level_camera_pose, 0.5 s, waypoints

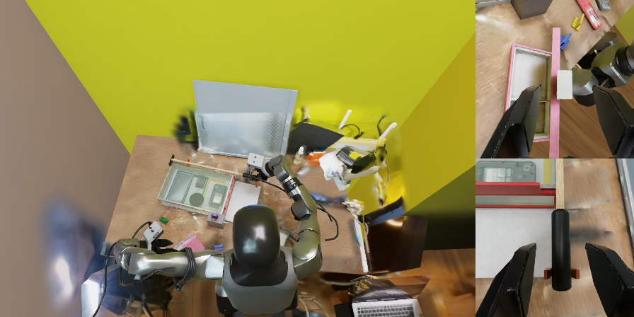R 38 1036 524, -59 79 15, 26 1 97, 42. L -255 1022 232, 75 64 16, 56 -49 -66, 46. Camera 1156, -2 87 50, 100 2 0
R509759381441579515526501597042 L436756308575564516556451434046

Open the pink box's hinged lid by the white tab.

R509759381440579515526501597042 L439761307575564515556451433046
